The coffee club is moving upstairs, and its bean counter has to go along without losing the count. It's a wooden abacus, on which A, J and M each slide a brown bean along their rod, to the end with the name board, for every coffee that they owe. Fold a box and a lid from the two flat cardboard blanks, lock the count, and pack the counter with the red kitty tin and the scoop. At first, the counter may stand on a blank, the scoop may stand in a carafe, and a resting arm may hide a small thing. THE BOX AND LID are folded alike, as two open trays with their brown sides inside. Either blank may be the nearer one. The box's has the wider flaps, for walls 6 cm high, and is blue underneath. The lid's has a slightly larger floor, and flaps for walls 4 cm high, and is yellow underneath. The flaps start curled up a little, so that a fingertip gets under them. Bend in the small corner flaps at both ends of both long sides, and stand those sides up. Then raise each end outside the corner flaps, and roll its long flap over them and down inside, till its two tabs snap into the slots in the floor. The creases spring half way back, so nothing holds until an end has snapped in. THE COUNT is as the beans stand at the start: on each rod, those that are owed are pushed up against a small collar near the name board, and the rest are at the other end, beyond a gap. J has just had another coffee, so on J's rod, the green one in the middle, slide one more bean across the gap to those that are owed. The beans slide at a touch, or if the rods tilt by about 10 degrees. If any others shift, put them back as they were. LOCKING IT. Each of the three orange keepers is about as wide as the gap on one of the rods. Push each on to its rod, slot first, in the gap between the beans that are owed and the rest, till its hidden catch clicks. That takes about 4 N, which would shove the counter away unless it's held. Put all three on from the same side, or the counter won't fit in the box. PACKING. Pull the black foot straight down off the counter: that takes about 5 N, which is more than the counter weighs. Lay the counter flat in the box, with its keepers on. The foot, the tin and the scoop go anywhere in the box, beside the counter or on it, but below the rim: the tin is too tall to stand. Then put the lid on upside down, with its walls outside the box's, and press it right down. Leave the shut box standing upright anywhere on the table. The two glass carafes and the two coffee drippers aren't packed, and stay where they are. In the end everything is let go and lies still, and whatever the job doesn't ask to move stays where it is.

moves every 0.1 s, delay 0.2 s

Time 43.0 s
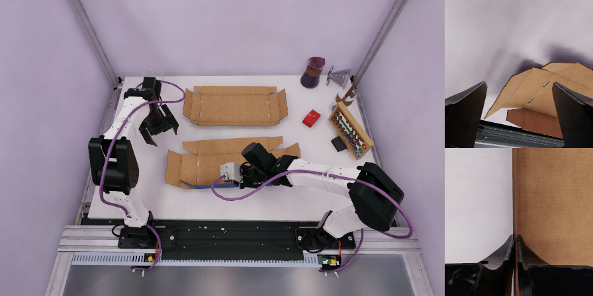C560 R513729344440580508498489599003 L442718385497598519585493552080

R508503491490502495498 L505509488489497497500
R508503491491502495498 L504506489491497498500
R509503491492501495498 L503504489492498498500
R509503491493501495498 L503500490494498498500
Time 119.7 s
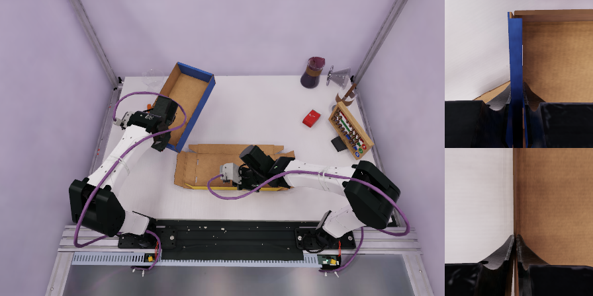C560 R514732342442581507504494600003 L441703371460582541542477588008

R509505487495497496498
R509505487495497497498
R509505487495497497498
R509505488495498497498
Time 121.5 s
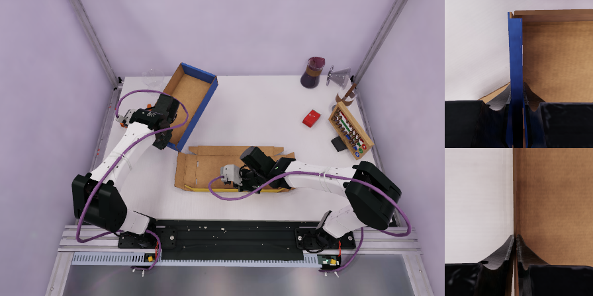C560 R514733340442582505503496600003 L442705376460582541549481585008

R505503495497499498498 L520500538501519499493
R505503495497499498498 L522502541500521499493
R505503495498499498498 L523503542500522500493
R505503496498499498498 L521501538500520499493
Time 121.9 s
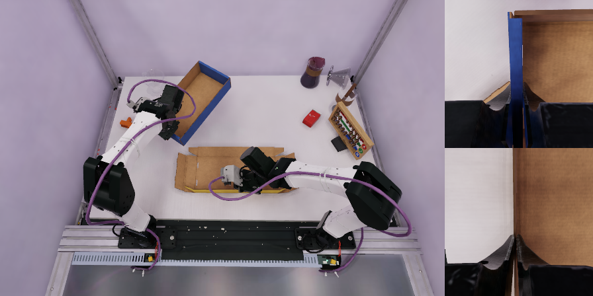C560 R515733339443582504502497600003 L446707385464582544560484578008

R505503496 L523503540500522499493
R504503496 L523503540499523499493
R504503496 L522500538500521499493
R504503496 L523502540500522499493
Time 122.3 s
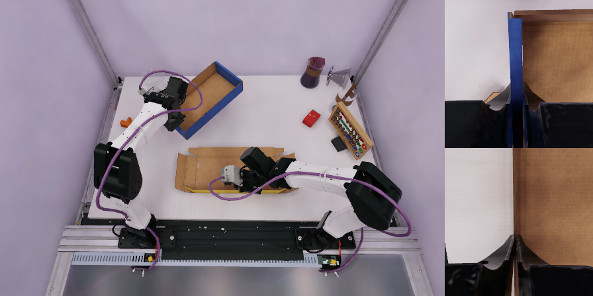C560 R515733339443582504502497600003 L451709398472583548575488565008

R504503496 L524503540500523499493
R504503496 L522501536500520499493
R504503496 L523502539500522499493
R504503497 L523504539499523499493
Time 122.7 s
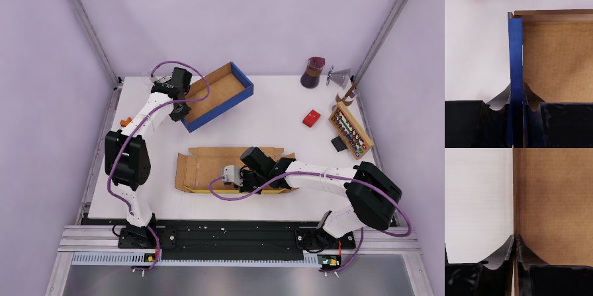C560 R515733339443582504502497600003 L456711410479584550586490551008

R504503497 L521502533499521499493
R503503498 L520510530498522500493
R503503498 L519517527496523501493
R503503498 L520524527497524502493
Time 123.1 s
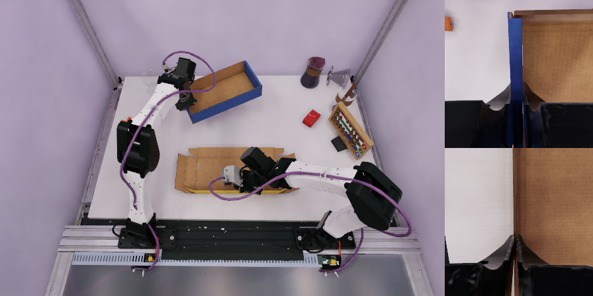C560 R515733339443582503502497600003 L461713422487584553593492535008

R503503498 L519532527497524503493
R503503498 L517538521497524504493
R503503498 L517535523499524503493
R503503498 L516528520502519501493
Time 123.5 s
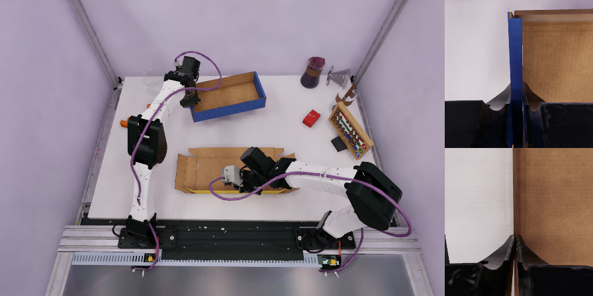C560 R515733339443582503502497600003 L464723429493586550599499517008

R503503498 L515522517503514500493
R503503498 L513518512504510499493
R503503498 L512520509504507498493
R503503498 L511525504502505499493
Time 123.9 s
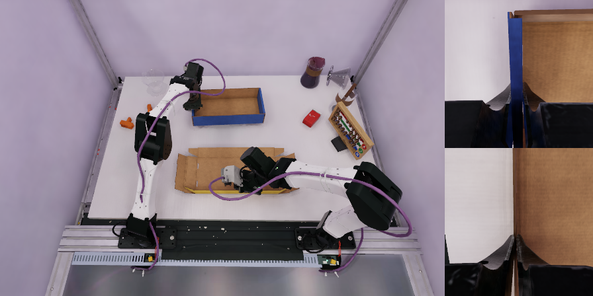C560 R515733339443582503502497600003 L465732433495587550600504504008

R503503498 L511530501501504499493
R503503498 L511522502501504498493
R503503498 L511515502501504498493
R503503498 L510510501501504498493
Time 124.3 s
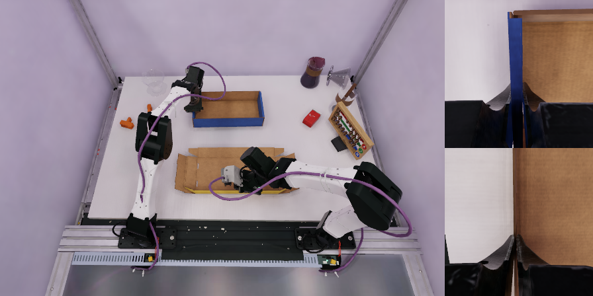C560 R515733339443582503502497600003 L466738434495586551600504503008

R503503498 L510509498500504499493
R503503498 L509509497499503499523
R503503498 L509509496499503499523
R503503498 L508509496499503499521
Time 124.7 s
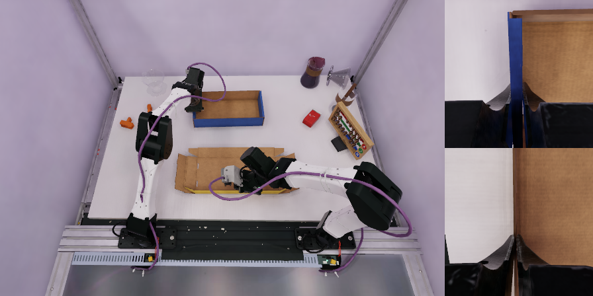C560 R515733339443582503502498600003 L466738435496585553600503503009

R503503498 L508509496499503499500
R503503498 L508509496498503499500
R503503498 L508509495498503499500
R503503498 L508509495498503499500
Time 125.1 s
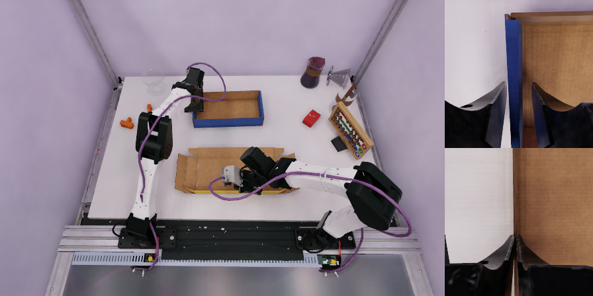C560 R515733339443582503502498600003 L466738436496585553600503503030

R503503498 L508491491498503499500
R503503498 L508473486498503499500
R503503498 L508455482498503499500
R503503498 L509437481500503498500
R503503498 L506424478501502497500
R503503498 L503421473501501496500
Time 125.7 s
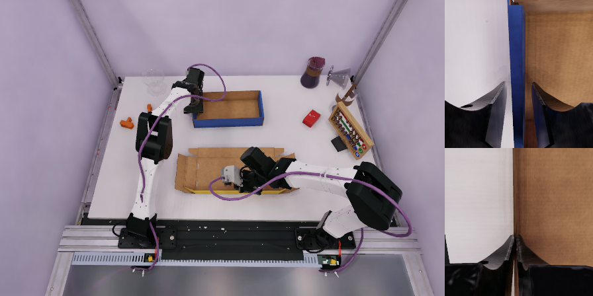C560 R515733339443582503502498600003 L465736432494587548600505502030

R503503498 L493438465497497495500
R503503498 L485458458493494494500
R503503498 L480476454489492493500
R503503498 L475489450487491492500
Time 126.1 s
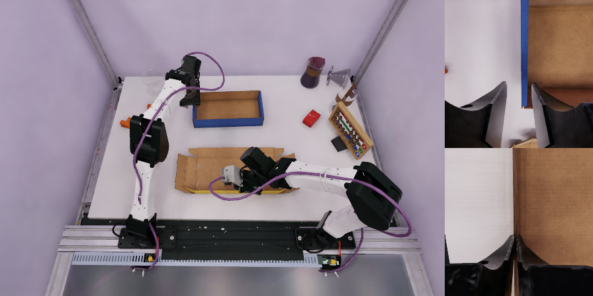C560 R515733339443582503502498600003 L463717427495587550600504504030

R503503498 L473493449486490492500
R503503498 L477493450487490492500
R503503498 L483493450488490491510
R503503498 L487497449488489490510
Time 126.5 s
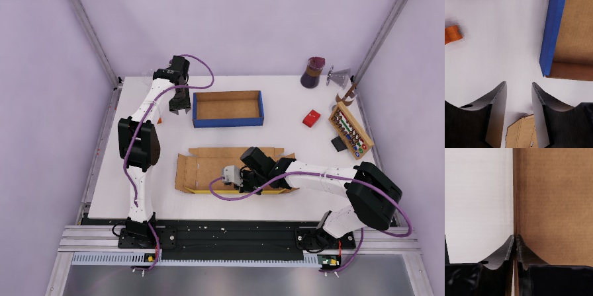C560 R515733339443582503502498600003 L453716415493592538599502514030

R503503498 L490500451488490490507
R503503498 L494506452488489490518
R503503498 L497510453488489490517
R503503498 L500513453488489491513
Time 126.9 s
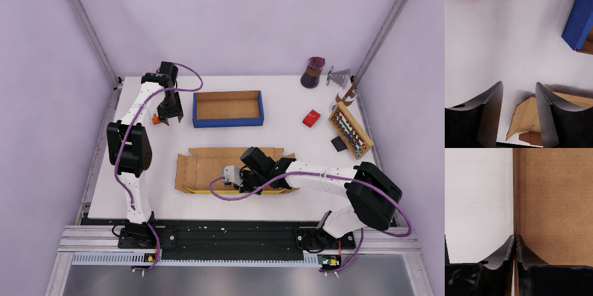C560 R515733339443582503502498600003 L446717403493596527597500525044

R503503498 L503507464491492492500
R503503498 L504505470493493492517
R503503498 L505503474495494493517
R503503498 L505504472495494493513
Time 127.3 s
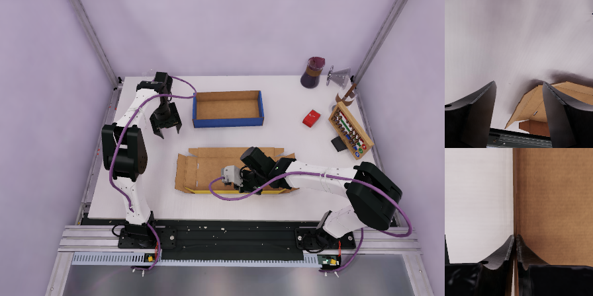C560 R515733339443582503502498600003 L445722393494598517594500533059

R503503498 L505503476496494493500
R503503498 L506501481497495493500
R503503498 L505500485498496494500
R503503498 L506500486498496494500
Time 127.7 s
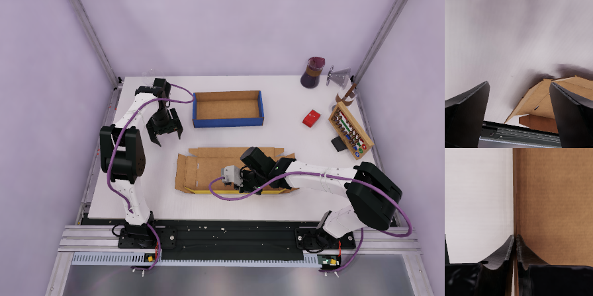C560 R515733339443582503502498600003 L444725386496599511592499538073

R503503498 L506500485498496494500
R503503498 L506499484498496494500
R503503498 L505499485498497495500
R503503498 L505497488499498495500
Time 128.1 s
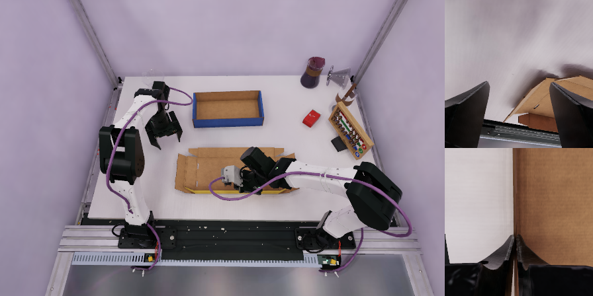C560 R515733339443582503502498600003 L444727384497600508591499541073

R503503498 L506496490500498495500
R503503498 L506495491500498495500
R503503498 L506495492500499496500
R503503498 L506494492500499496500
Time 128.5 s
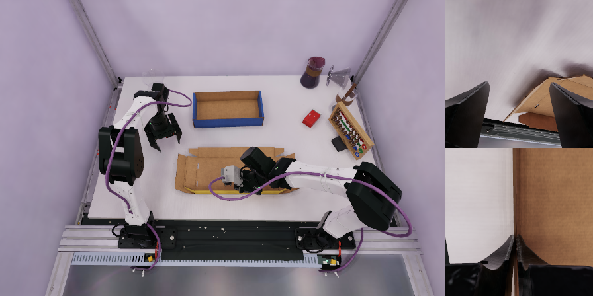C560 R515733339443582503502498600003 L443727383497600508591499542073

R503503498 L506495492500499496500
R503503498 L506495492500499496500
R503503498 L506495492500499496500
R503503498 L506495492500499496500
R503503498 L506495492500499496500
R503503498 L506495493500499496500
R503503498 L504496495500499497500
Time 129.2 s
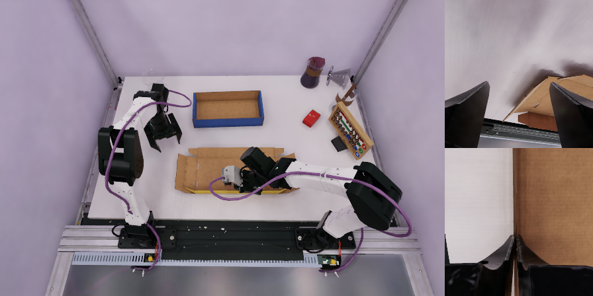C560 R515733339443582503502498600003 L444727382499600508590498543073

R503503498 L503499497
R503503498 L502501497
R503503498 L501502498
R503503498 L501502497
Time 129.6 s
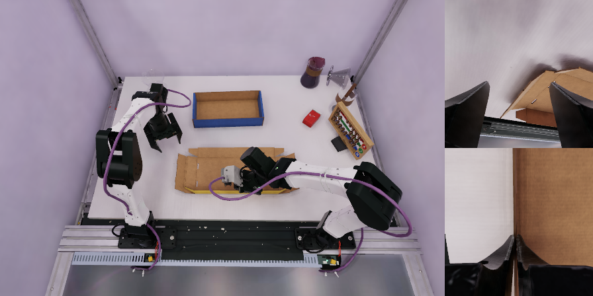C560 R515733339443582503502498600003 L445725382501600509590495543073

R503503498 L501502498
R503503498 L500502498
R503503498 L500502498
R503503498 L500502498
R503503498 L500502498
R503503498 L500502498
R503503498 L500502498
R503503498 L500502498
R503503498 L500502498
R503503498 L503517496
R503504498 L506531495
R503504498 L507534496
R503505498 L514534502501499499500
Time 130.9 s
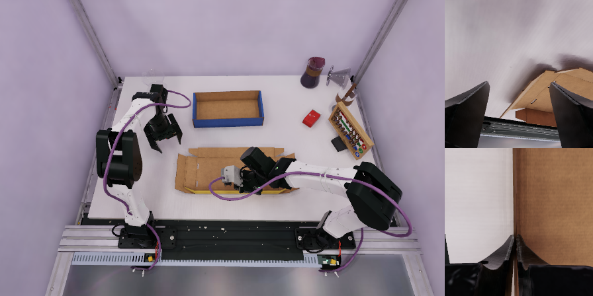C560 R515733339443582503502498600003 L445729379501600507590496544073

R503506498 L520534508503499499500
R503506498 L526526507506501493500
R503506498 L529517505507503488500
R503506498 L529504505510505483500
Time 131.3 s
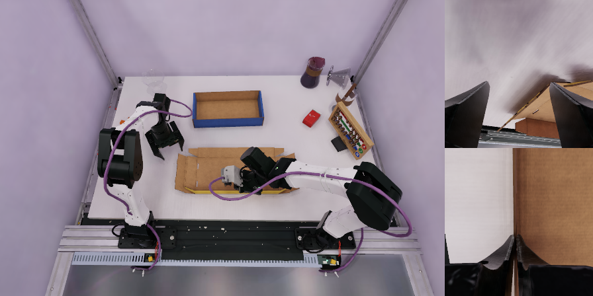C560 R515733339443582503502498600003 L448738378502600507589495545073

R503506498 L530493509513507479500
R503506498 L534483509512510482500
R503506498 L537480508510512486500
R503506498 L536481509506507495486
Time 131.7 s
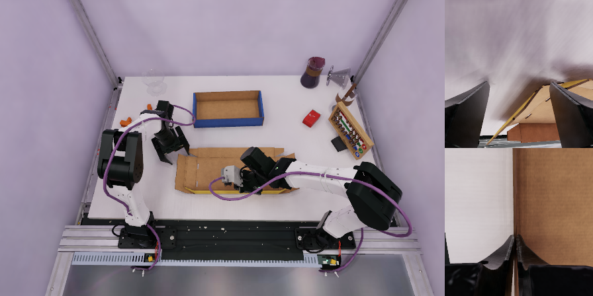C560 R515733339443582503502498600003 L453740376514598511589482543073

R503506498 L534482508503501502486
R503506498 L529482509501493507477
R503506498 L521484508498485511487
R503506498 L503488511498490511500
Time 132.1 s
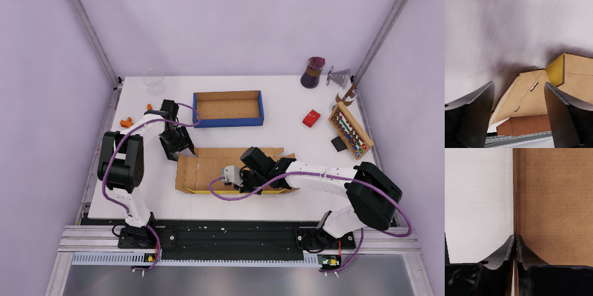C560 R515733339443582503502498600003 L463736377519597513590477538057

R503506498 L489492514497499511504
R503506498 L483495520497506510512
R503506498 L480498522496511511511
R503506498 L487501527495503512513
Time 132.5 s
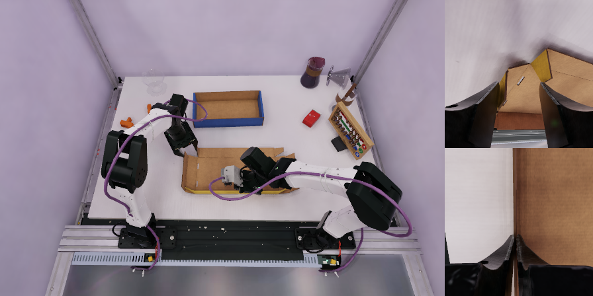C560 R515733339443582503502498600003 L464732380511599512589485544053

R503506498 L496503527494496512508
R503506498 L502504522494493511505
R503506498 L505510512495500511508
R503506498 L507514504495506510507
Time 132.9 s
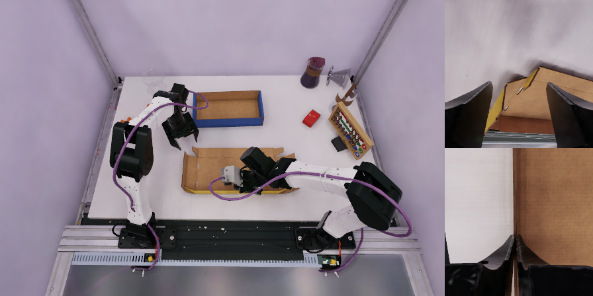C560 R515733339443582503502498600003 L461731390504600509589492545066

R503506498 L508516501496511510506
R503506498 L507516500497511508500
R503506498 L503515500498510507500
R503506498 L501512500499509506500
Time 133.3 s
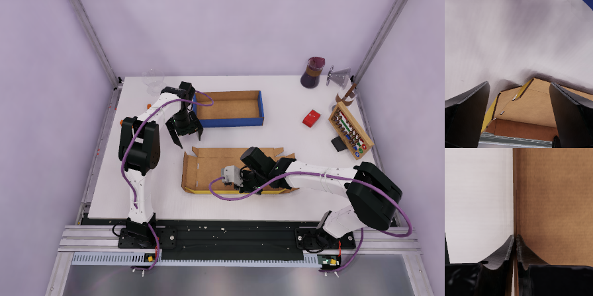C560 R515733339443582503502498600003 L464735390498600505591500541073

R503506498 L501513500499508506500
R503506498 L502515499499508506500
R503506498 L502517498499508506500
R503506498 L502515499499507505500
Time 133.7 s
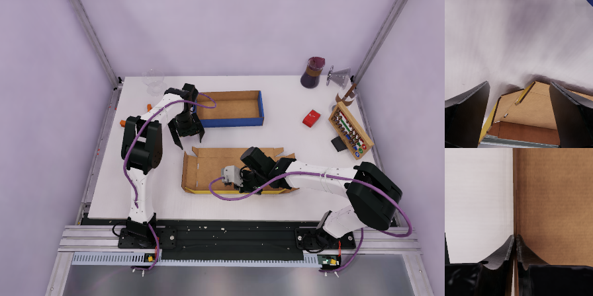C560 R515733339443582503502498600003 L464736390496600504593502537073

R503506498 L501514499499506505500
R503506498 L500512500499505504500
R503506498 L500511500500505504500
R503506498 L501510499500504504500
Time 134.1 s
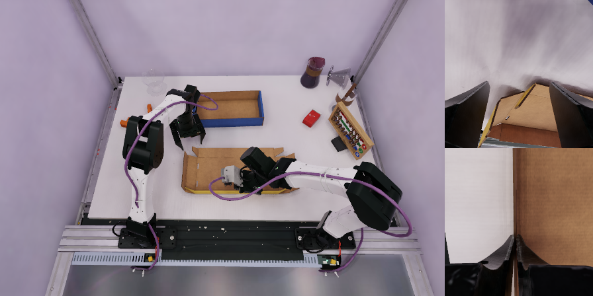C560 R515733339443582503502498600003 L464737389495600504594503535073

R503506498 L501510499499504504500
R503506498 L501509500499504504500
R503506498 L501508500500504504500
R503506498 L501508500500504504500
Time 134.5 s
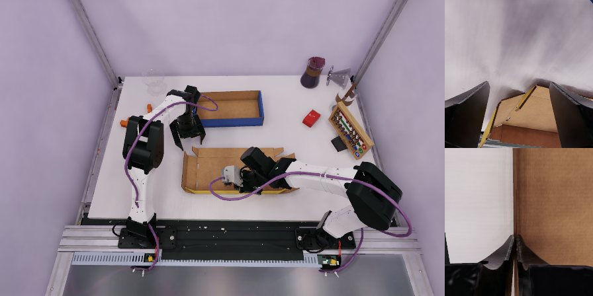C560 R515733339443582503502498600003 L464738389495600504594503535073

R503506498 L501508500500504504500
R503506498 L501508500500504504500
R503506498 L501508500499504504500
R503506498 L501508500499504503500
R503506498 L500507500499502502500
R503506498 L499503501
R503506498 L499501502
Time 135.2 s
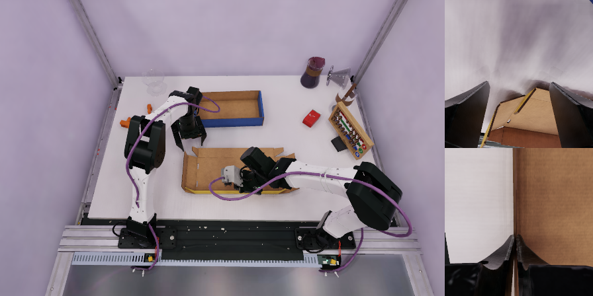C560 R515733339443582503502498600003 L464740389493600503595505532073

R503506498 L499501501
R503506498 L499501501
R503506498 L499501501
R503506498
R503506498
R503506498
R503506498
R503506498
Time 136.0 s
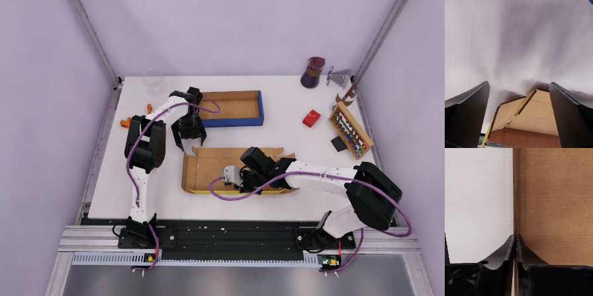C560 R515733339443582503502498600003 L464740389493600504595506532073

R503506498
R503506498
R503506498 L501502498500501501500
R503506498 L502503495499502502500
R503506498 L502503495
R503506498 L501503492
R503506498 L499502490
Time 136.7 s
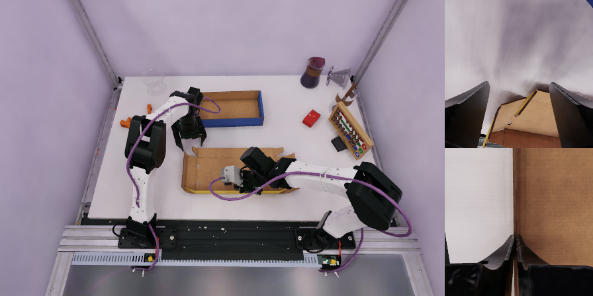C560 R515733339443582503502498600003 L465740389492600504595507530073

R503506498 L498502488
R503506499 L499499489
R503506499 L499498489
R503506499 L500498489
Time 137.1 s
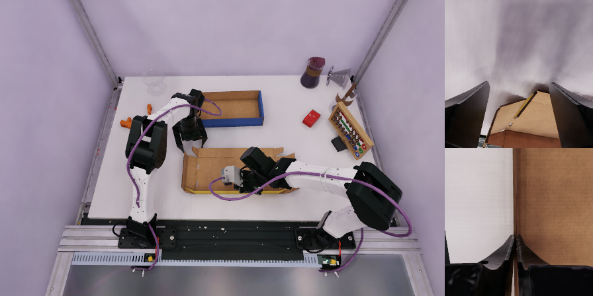C560 R515733339443582503502498600003 L465741388491600504595507530073

R503506499 L500498490
R503506499 L500498490
R503506499 L499497489
R503506499 L499497489
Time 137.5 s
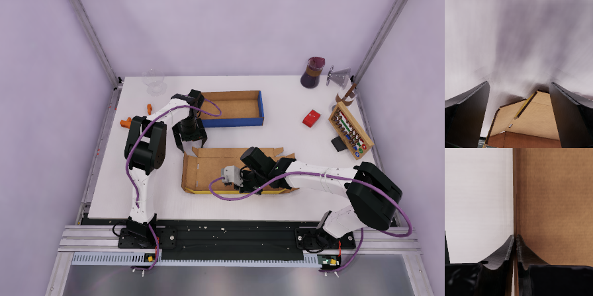C560 R515733339443582503502498600003 L465741388491599506595506530073

R503506499 L499497489
R503506499 L499498489
R503506499 L499497489
R503506499 L500498490
R503506499 L500498490
R503506499 L500498490
R503506499 L500496487
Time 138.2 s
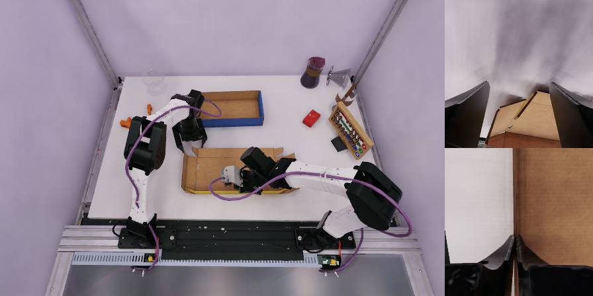C560 R515733339443582503502498600003 L465741388491599506595506530073

R503506498 L500493483
R503506499 L500490481
R502506500 L500487480497500500500
R502506501 L501484480497500499500
R502506502 L502482478497500498500
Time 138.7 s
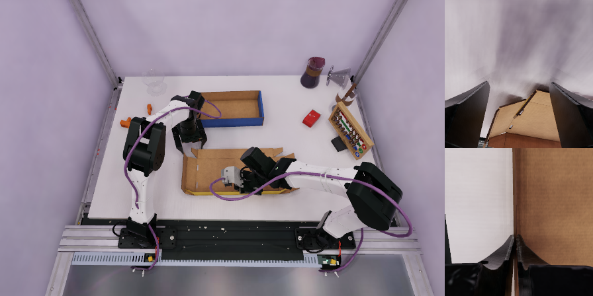C560 R515733338443582501500499600003 L464741386490599507595508530073

R502505504501503499498 L503483481497500498500
R502505505501503499498 L503485484497500498500
R502506506501504499498 L504488487496500498500
R501506506501504499498 L504490487496500498500
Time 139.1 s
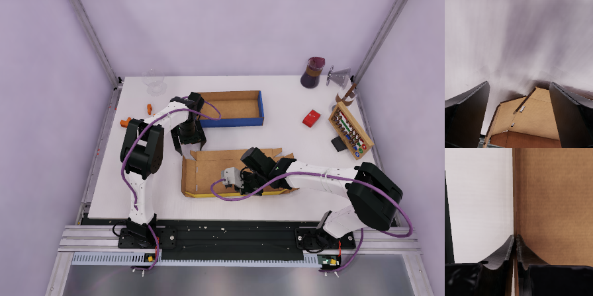C560 R515733337443582499498500600003 L463739384489599508595509530073

R501506506501504499498 L503490487496500498500
R501505506501504499498 L503490487496500498500
R501505506501504499498 L503490487496500497500
R501506506501504499498 L504490487496500497500
R502506506501504499498 L502490482496498497500
R502506506501504499498 L500490477496497497500
R501505506501504499498 L499489472496497498500
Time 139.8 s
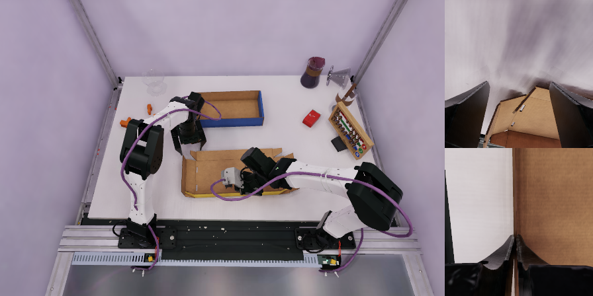C560 R515733337443582499498500600003 L463739384488599508595509530073

R501505507502505499498 L500489470495497497500
R501506509502505499498 L502490470495497497500
R501505511503506499498 L503491471494497497500
R501505512503507499498 L504492472494497497500
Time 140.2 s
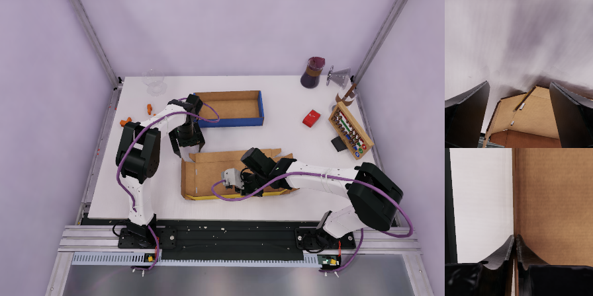C560 R515733335443582496495501600003 L462737380488599510594508534073

R501506512503507498498 L505494471493496497500
R501506513503507498498 L505496470493496497500
R501505513503507499498 L505497468492496497500
R501505513503507499498 L505497466491496497500
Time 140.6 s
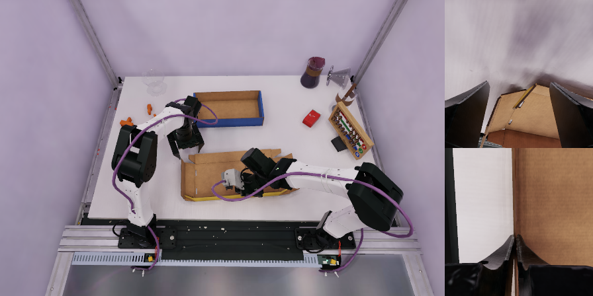C560 R515733335443582496495502600003 L462736379489599512592506538073

R501505513504507499498 L504498467490497497500
R501505513503507499498 L504498468489499497500
R501505513503507499498 L504499469488501498500
R501505513503507498498 L504499470488502498500
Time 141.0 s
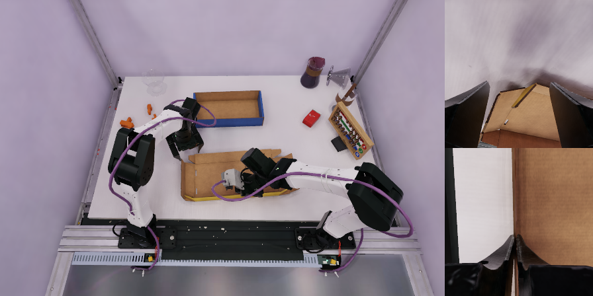C560 R515733335443582496495502600003 L462736378489598515590503544073

R501505513504507499498 L504499470487502498500
R501505513504507499498 L504499470488502498500
R501505513503507499498 L504499470487502498500
R501505513503507498498 L504499470487502498500
R501505513503507498498 L504499470488502498500
R501505513503507499498 L504498469488502498500
R501505513504507499498 L504496468488502498500
R501505513504507499498 L504495468487502498500
R501505513504507499498 L504494467487503498500
R501505513503507498498 L504494466487503498500
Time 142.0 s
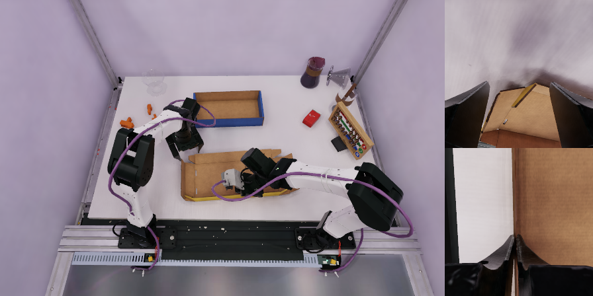C560 R515733335443582496495502600003 L462736377489598515589503545073

R501506513503507498498 L504494465487503498500
R501505513503507499498 L504494464487503498500
R501505513503507499498 L504496464487503498500
R501505513503507499498 L504498465487502498500
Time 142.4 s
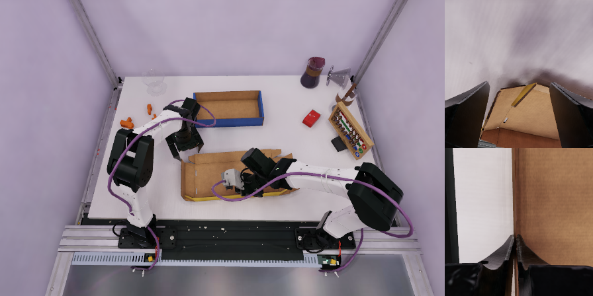C560 R515733335443582496495502600003 L462735377489598515589503545073

R501505513504507499498 L504500465487502498500
R501505513503507499498 L504502465487502498500
R501506513503507498498 L504503465487503498500
R501506513503507498498 L504503466487503498500
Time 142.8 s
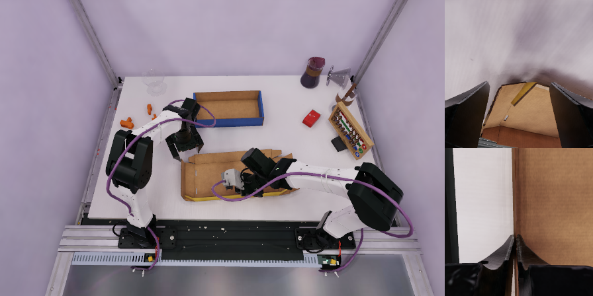C560 R515733335443582496495502600003 L462734376489598515589503545073

R501505513504507499498 L504504467486503498500
R501505513504507499498 L504504467486503499500
R501505513503507499498 L504504466486503499500
R501505513503507498498 L504503467486503499500
